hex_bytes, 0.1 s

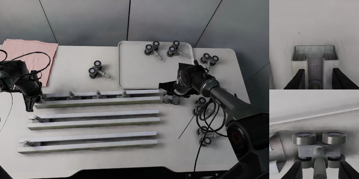R 237 762 342, 3 99 14, 99 -1 -12, 39. L -325 789 315, 0 100 1, -9 -1 100, 30. Camera 843, 8 90 42, 100 -9 0

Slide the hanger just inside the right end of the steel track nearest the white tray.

80780284A7FD8097FEB3E807800800800800800B27
